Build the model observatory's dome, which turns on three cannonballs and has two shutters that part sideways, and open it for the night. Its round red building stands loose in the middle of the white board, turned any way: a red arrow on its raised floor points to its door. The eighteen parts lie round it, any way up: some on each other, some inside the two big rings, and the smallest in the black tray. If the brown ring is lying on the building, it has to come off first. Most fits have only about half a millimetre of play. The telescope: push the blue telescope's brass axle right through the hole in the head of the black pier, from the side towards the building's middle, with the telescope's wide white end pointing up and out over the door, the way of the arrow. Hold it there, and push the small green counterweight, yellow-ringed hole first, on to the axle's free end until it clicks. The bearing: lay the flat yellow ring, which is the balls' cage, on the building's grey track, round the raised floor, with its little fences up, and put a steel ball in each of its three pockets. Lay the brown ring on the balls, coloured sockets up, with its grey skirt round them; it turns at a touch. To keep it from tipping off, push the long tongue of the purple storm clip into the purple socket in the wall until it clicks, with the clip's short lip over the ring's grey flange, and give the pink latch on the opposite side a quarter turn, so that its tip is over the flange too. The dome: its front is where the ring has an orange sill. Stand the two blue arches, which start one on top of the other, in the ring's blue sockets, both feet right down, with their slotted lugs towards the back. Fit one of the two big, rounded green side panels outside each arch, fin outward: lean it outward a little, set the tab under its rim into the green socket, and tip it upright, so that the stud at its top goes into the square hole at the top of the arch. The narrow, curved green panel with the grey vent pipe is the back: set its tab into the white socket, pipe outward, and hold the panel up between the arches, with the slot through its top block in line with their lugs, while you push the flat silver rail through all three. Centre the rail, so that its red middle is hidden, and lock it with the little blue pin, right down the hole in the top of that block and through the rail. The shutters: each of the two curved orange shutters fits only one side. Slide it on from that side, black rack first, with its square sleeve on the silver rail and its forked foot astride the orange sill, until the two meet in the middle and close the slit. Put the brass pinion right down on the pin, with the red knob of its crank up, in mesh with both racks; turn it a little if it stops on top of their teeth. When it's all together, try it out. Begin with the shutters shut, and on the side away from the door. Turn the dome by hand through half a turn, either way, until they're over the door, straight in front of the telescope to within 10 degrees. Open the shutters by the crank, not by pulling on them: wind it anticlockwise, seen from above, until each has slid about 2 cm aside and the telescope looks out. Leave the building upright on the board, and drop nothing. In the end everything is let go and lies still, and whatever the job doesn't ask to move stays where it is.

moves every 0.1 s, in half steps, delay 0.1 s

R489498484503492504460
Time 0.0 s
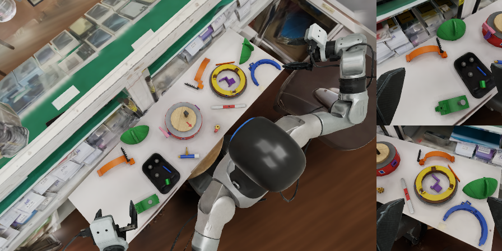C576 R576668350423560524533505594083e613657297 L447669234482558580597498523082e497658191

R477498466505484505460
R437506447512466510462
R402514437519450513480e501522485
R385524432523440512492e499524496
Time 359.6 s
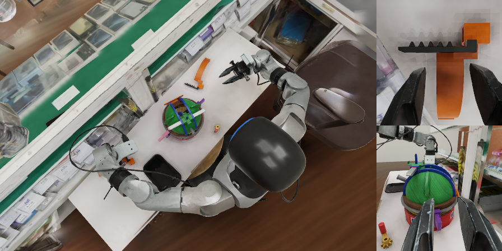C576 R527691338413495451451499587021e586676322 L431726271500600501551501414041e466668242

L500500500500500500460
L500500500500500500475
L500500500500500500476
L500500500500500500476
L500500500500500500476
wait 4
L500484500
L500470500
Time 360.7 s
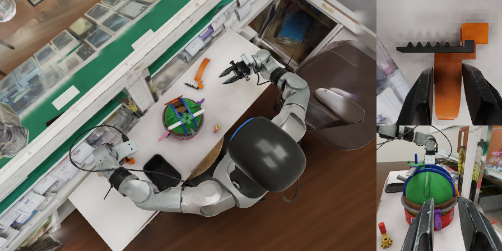C576 R527691338413495451451499587021e586676322 L431726271500600501551501414025e466667242

L500456502
L502450508
L502464508
L502480508
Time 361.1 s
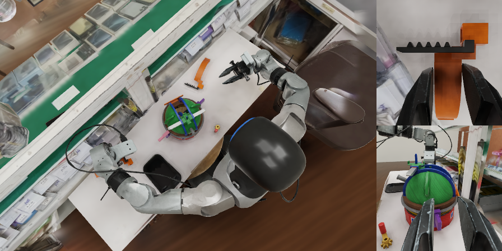C576 R527691338413495451451499587021e586676322 L431720270499600499551499414025e465665240

L502490508
L499490506
L499490506
L499492504
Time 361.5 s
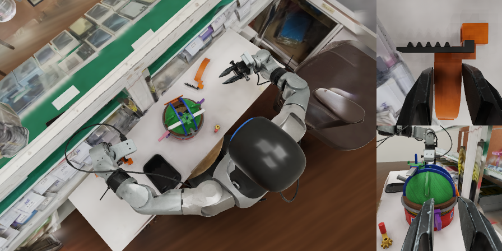C576 R527691338413495451451499587021e586676322 L431719270500600500551500414025e465664239

L499496504
hold
hold
hold
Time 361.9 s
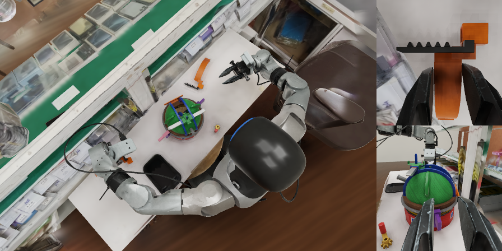C576 R527691338413495451451499587021e586676322 L431718271500600501551501414025e465664239

hold
R493492495509504506516 L513480506506506499490
R485484495521510512516 L524460510512510498490
R471468487539518523509 L555442522525524493490
R460458483551522531500 L582436533534534487490
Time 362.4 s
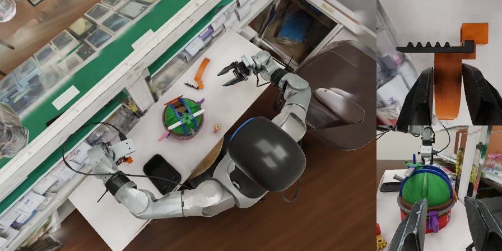C576 R525690337411495454455491589036e587676322 L433713271500600506548505412025e465662235

R457452478555522534500 L600432542542544486490
R455450476558522536500 L605432549546546485490
R457450476560522535500 L606432551548548485490
R459450475560520535500 L606432551550548484490
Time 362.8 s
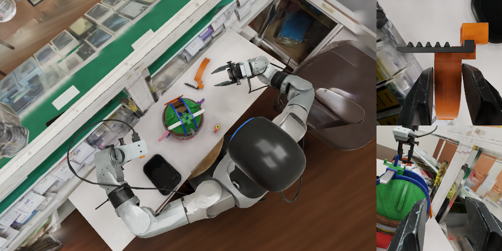C576 R518683335406491466473456586036e589676320 L448702277511596527528523407025e467657225

R458452473560518535500 L604430551552550484490
R458452471560516535500 L601428548552550484490
R456450472562516535500 L597426547552550482490
R452448475562516535500e469542490 L592426545552548482490
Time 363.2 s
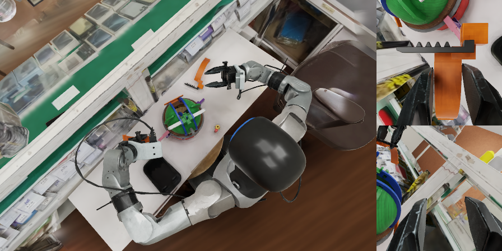C576 R510675331405483472494425566036e587678320 L465690286531582548504549413025e468656222

R449450477557514532500e460544491 L588428546552548482490
R450450481552514529500 L588426546552548484490
R452458481541510523500 L582422547552546484490
R452466481530506517500 L578420546552546484490
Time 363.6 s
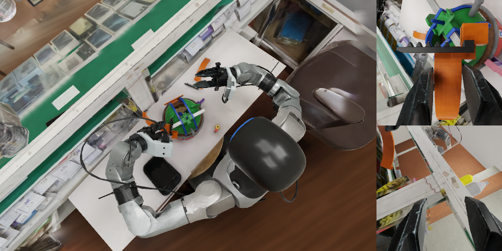C576 R501667327407474472514409539036e581685319 L482678294554562556486573433025e467658227

R458474484516504511500 L569426544546542483490e490536567
R467482486507502507500 L560432537542536486490e495534570
R482488489 L546440530535528489490
R490492492 L537448525529522490490
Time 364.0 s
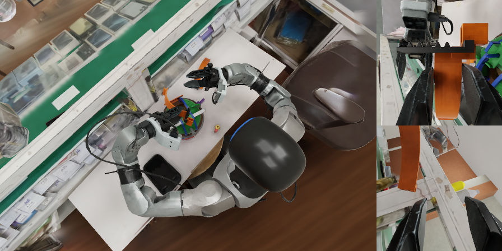C576 R494664325408472472520406529036e575686320 L495666302573542554479589460025e465664238

R497492493 L528462519519516492490
R497492493 L523470512513510493490
R498492492 L513482504507504497490
R498492492 L509488502506502497490
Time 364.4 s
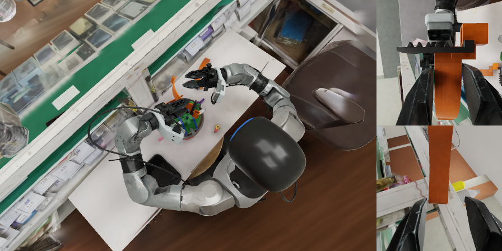C576 R494664324408472473520406529036e575686320 L499660306579534551479593471025e466665245

R499494494 L504494501
R500496498 L502496502
L502496500
L502496500
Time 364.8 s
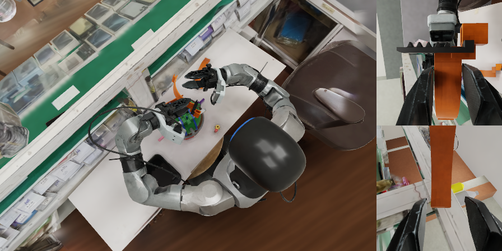C576 R493663324408471472520406529036e574687320 L499659306579533551479594472025e466665245

hold
hold
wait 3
R487496494
R475494488
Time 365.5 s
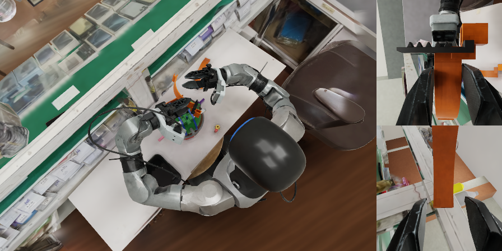C576 R493663324409471471521407529036e574687320 L500659306580532551480594473025e466665245

R471494487
R482502491
R485502495
R485500497
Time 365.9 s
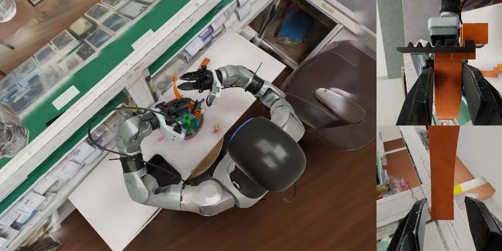C576 R490661322409470472522407530036e571687320 L500659306580532551480594473025e466665245

R483498495
R489502498
R489504498
R489502498
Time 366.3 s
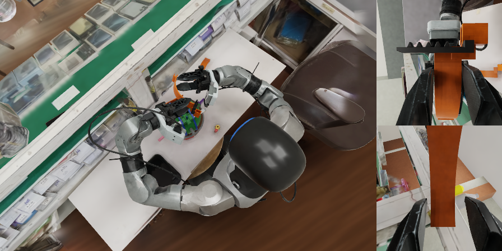C576 R487660321409470472521407530036e569687320 L500659306580532551480594473025e466665245

R487500496
R487502498
R489502498
R494502499
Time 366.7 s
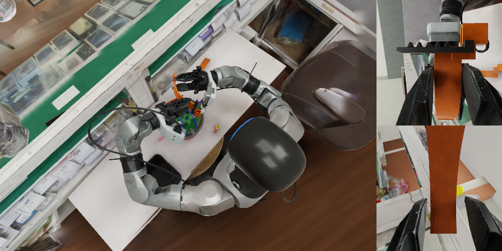C576 R486660320409470471521407530036e568687320 L500659306580532551480594473025e466665245

R496504501
R498504500
R498504500
R498504500
hold
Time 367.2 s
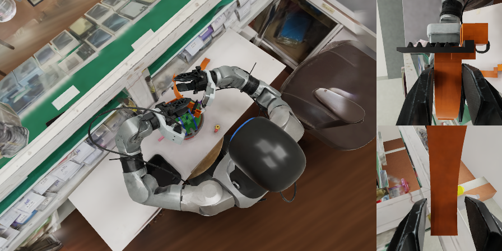C576 R485660320409470472521407529036e568687320 L500659306580532551480594473025e466665245

hold
R500500500500498500463
R500500500500498500463
R500500500500500500475
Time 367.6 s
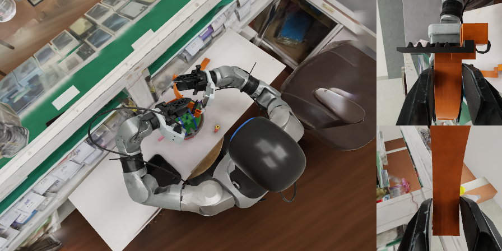C576 R485660320409471471521406529025e567687320 L500659306580532551480594473025e466665245

R500500500498500500475
R500500500500500500475
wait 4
L500500500500500500516
L500500500500500500516
L500500500498500500513
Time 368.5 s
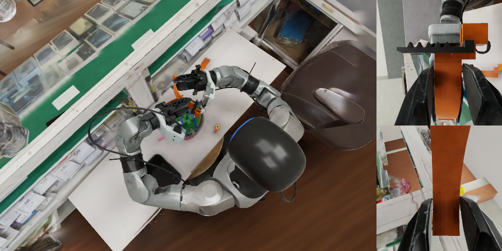C576 R485660320409471471520406529025e567687321 L500659306580532551480594473032e466665245

hold
hold
hold
hold
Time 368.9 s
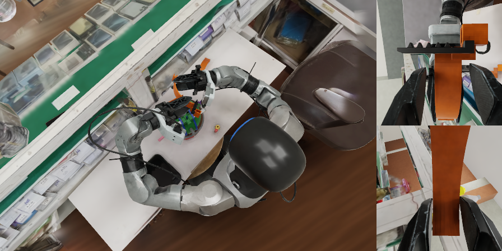C576 R485660320409471471520406529025e567687321 L500659306580532551480594473040e466665245

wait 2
L491496494
L482494489
L477492488
L484494493
L487494494
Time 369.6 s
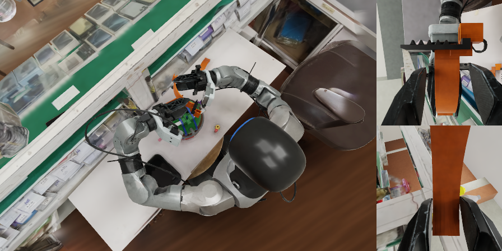C576 R485660320409471471520406529025e567687321 L498658304580532551480594472040e466664245

L489496494
L486494492
L486496492
L486496492
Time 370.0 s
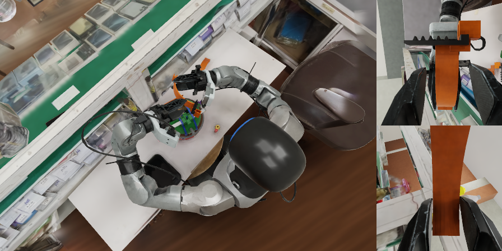C576 R485660320409471471520406529025e567687321 L496657303580532551480594472040e465663244

L486496492
L489496496e499486494
L494498499e499486496
hold
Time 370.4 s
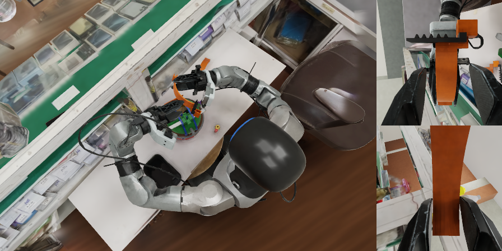C576 R485660320409471471520406529025e567687321 L494656302580533551479594473040e465662243

hold
hold
hold
hold
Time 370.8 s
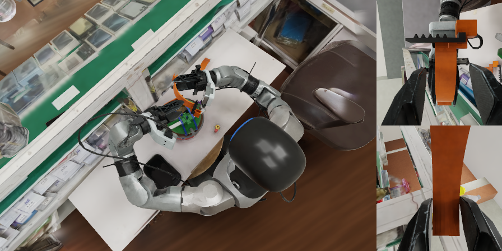C576 R485660320409471471520406529025e567687321 L494657302580533550479594472040e465662243

R491492536512506498490 L491496496496496489491
R483482572523514494490 L484494491488490480491
R484482585511518492490 L491496494476482462494
R492488573491518494490 L500500502468478449500
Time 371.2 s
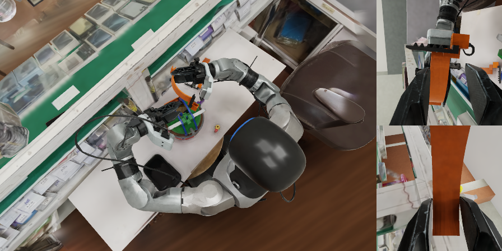C576 R483658327407475473520404520025e565683324 L492656301580528553488594468031e465662240

R496486544479514498490 L511502506462476442500
R496478523480510500490 L514502510460476442500
R499482506488504500490 L514504508458476443500
R500492500494502501490 L514506508458476443500
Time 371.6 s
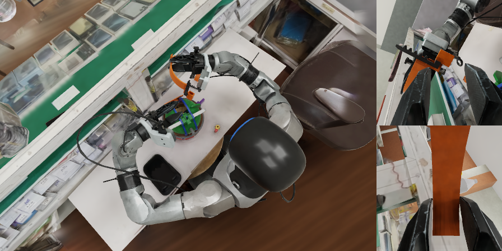C576 R482655334405475482520406526025e564681325 L493655302578514561524583450031e466661232

L511508506457476443500
L511508506457476443500
L509508504455476446500
L507510503453474446500
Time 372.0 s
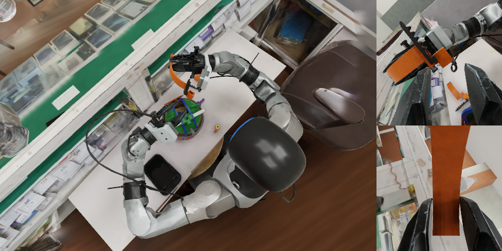C576 R482655334405474483520406528025e565682325 L494656303570506571557555439031e467658224

L506512501456476451500
L506512499459478457500e512490475
L504510499465484466500e509494482
L504504499472486473500
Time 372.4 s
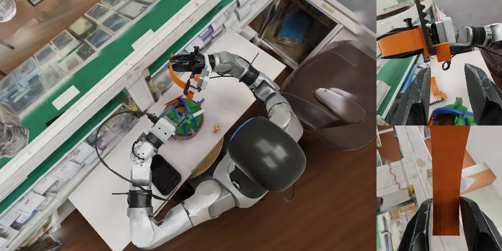C576 R482655334405474483521406528025e565682325 L494658303560507580577519440031e470655219

L502500502480488481500
L505504503485490485500
L503502504492496491500
hold
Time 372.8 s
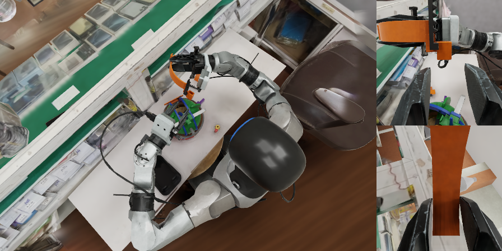C576 R482655334405474483521406528025e565682325 L495658303556509583583502444031e470653218

hold
hold
hold
L505500513
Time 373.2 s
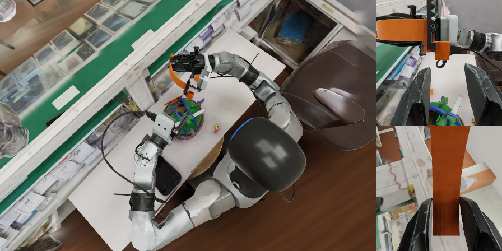C576 R482655334405474483521406528025e565682325 L495658303556509582583501444031e470654218

L508502523
L507504527
L505508524
L504508520
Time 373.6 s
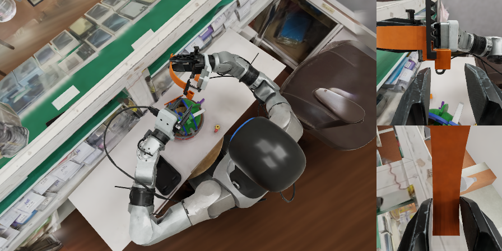C576 R482655334405474483521406528025e565682325 L497657307557508582582501443031e469656221

L505508515
L502506510
L502506508
L504504509
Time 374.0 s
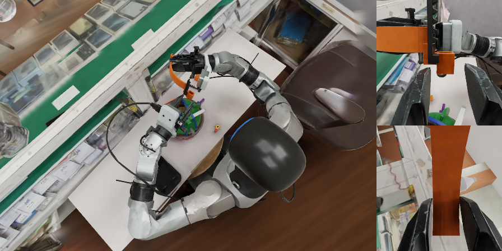C576 R482655334405474483521406528025e565682325 L498658309556509582582500443031e467657224

L506504511
L504506511
L503506507
R499498496 L501506504
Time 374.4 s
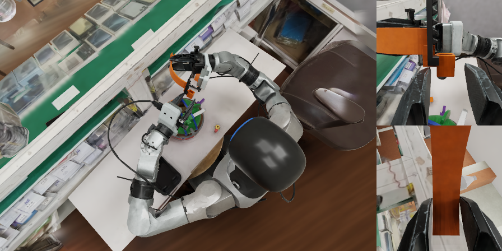C576 R482655335405474484521406528025e565682325 L499658311556509582582501443030e467658226

R499500496 L498504502
R499500496 L498504502
L498504502
hold
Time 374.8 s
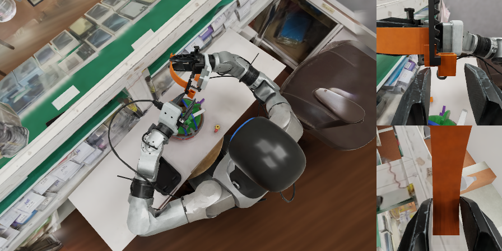C576 R482655335405474484521406528025e565682325 L499658311556509582582501443030e467658226

hold
L500502502500500502470
L500500500500500502470
L500500500500498502483
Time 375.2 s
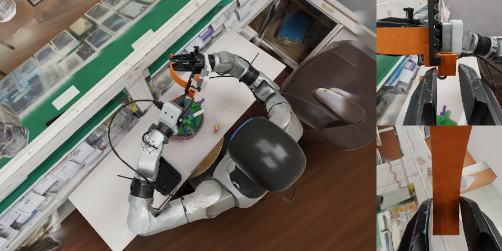C576 R482655335405474484521406528025e565682325 L500659311556509582582501443018e467658226

L500500500500500502483
L500500500500500502483
hold
hold
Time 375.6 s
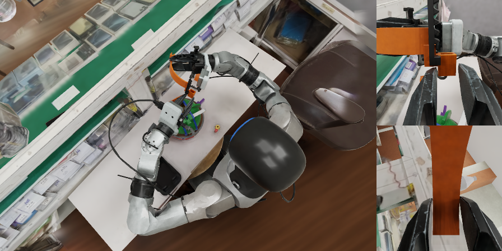C576 R482655335405474484521406528025e565682325 L500659311556510582582502443018e467658227

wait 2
R500500498500498500516
R500498498500498500516
R500500500498500500513
R499504516495506497500
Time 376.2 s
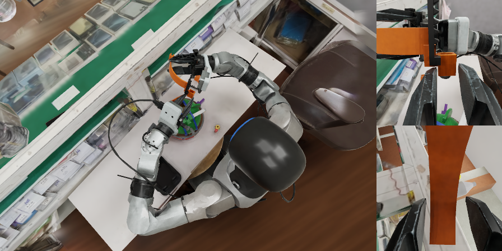C576 R482654333406474480521406527039e564682325 L499659311556511582583502444018e467658227

R501504514496506499500
R502502508
R501502506
hold
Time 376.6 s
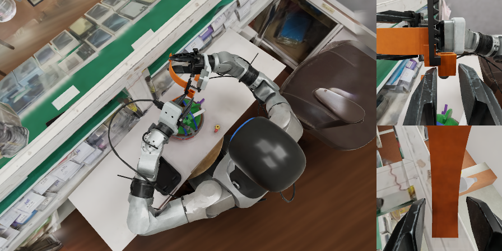C576 R482655334405474483520406529039e564682325 L499659311556510582583502444018e467658227

hold
R513504504
R521506504
R525506503
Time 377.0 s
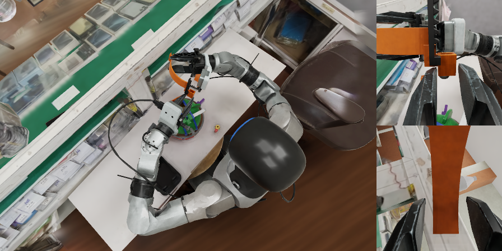C576 R483655335405474484521406529039e565682324 L499659311556510582583502444018e467658227

R516498499
R512498500
R512500500
R515502501
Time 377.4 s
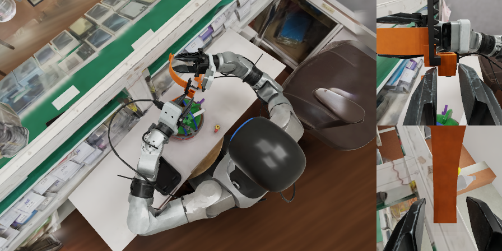C576 R486656335405474484521406528039e568682324 L499659311556510582583502444018e467658227

R515502501
R515500501
R515500501
R510500500
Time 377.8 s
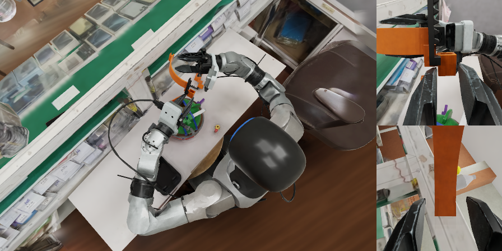C576 R488657336405474484521406528039e570683324 L499659311556510582583502444018e467658227

R506500499
hold
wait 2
R523508504493496497500 L491488498489500506490
R544518506489492494500 L484476493478502514490
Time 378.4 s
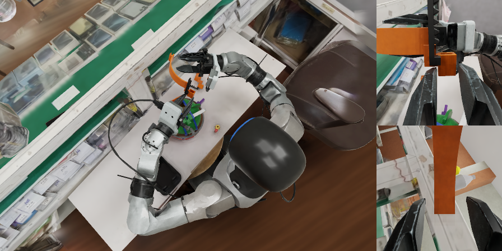C576 R490657336405474484521407529039e571683324 L499658311556511582582503443018e467657227

R563538508471484487500 L469486486460504526490
R573548508454476482500 L457504478445508533490
R573552508443472478500 L446532472436510539490
R567552508441470477500 L435554468435512541490
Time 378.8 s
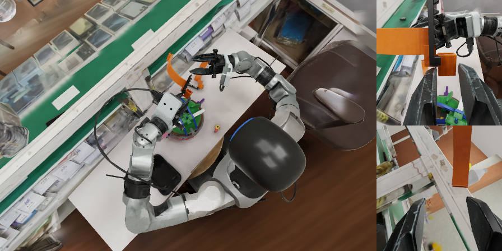C576 R501664337404480479508412547039e579681322 L496654308557537574578506437018e467648230

R563552508442472474500 L427578461437514543490
R561554509442474472500 L425588457441518544490
R561554509443474470500 L425604451446522547490
R559556509441476469500 L429612450450528548490
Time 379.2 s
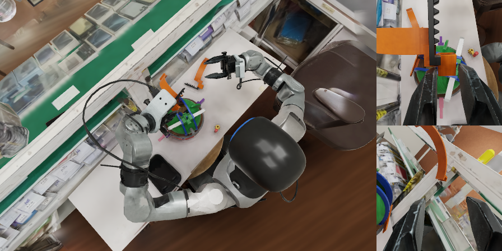C576 R512673338406486468485434573039e584679322 L486666301550573547568500426018e467643237

R557558509443476466500 L442608454458528545490
R556558508443476466500 L452602460465528541490
R550554507447480467500 L465588468472524534490
R545550503453484468500 L477576474477522529490
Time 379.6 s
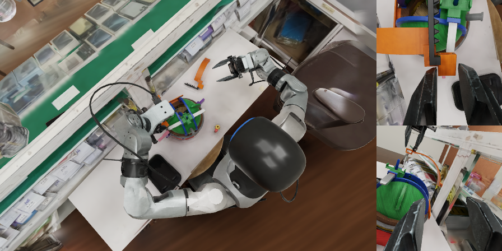C576 R521683339410491457463466586039e586679321 L477683293536591520554497416018e467645239

R537544501462486473500 L491554485484514521490
R531538500467488476500 L503540495489510516490
R516528497474492483500 L504522501494504509490
R505522493481494485500 L498512502497500507490
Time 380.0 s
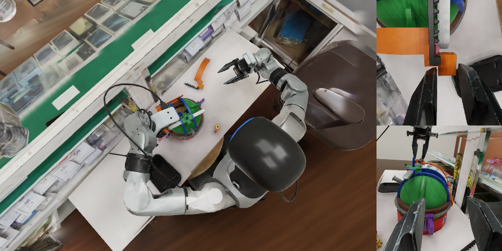C576 R526689338413493452452492588039e586678321 L477692291527596508546495411018e466646241

R501514496490498490500 L494506501e502488502
R502510500497500493500 L496504501e502488502
R504506499
R504506501 L498504498
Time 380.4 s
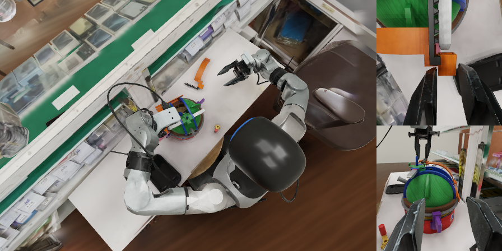C576 R526690338413494451451499587039e586677322 L476692291525597508546495411018e467645241

R504506501
R504506501
R504506501
R502506502
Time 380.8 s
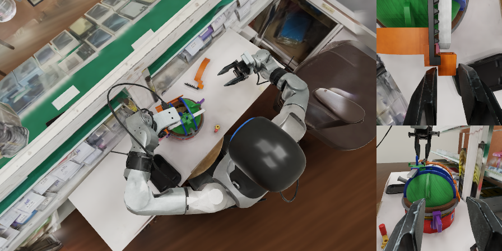C576 R527690338413494451451499587039e586677322 L476693291525597508546495412018e467645241

R502504502
hold
hold
hold
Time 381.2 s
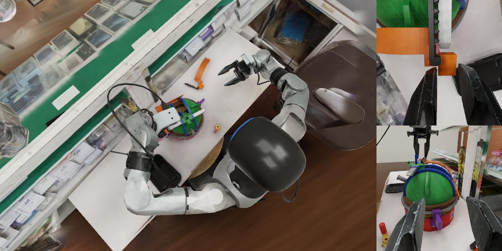C576 R527691338413495451451500587039e586677322 L476693291524597507547495412018e467645241

L499496504499500496490
L499494506501498494490
L499494506
L502498502
hold
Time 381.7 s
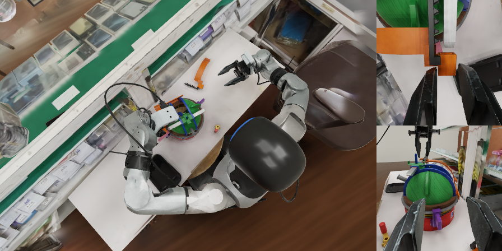C576 R527691338413495451451500587039e586677322 L475692292526596508548495412018e467645242

L504498499
L504498499
hold
hold
